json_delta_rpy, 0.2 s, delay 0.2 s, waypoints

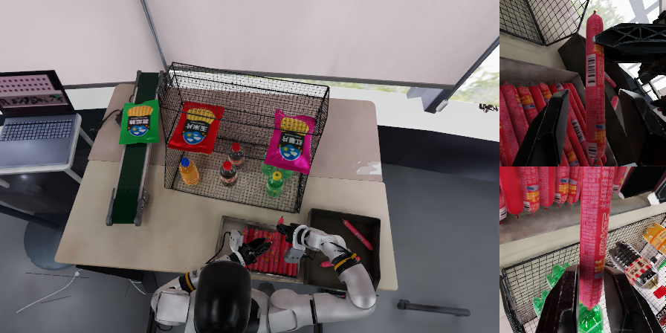R 260 -143 113, 42 54 -73, -5 81 58, 16. L 213 -96 98, 57 -82 -11, -47 -43 77, 38. Camera -10 -43 1113, 44 1 -90, 5 -100 1

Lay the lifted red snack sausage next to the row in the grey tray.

{"right": {"position": {"x": 2.1, "y": 2.1, "z": 3.3}, "rotation": {"roll": -0.3, "pitch": -0.6, "yaw": 0.2}, "grip": 0.00}, "left": {"position": {"x": -1.8, "y": -0.4, "z": -0.2}, "rotation": {"roll": 0.0, "pitch": 0.0, "yaw": -0.1}, "grip": 0.47}}
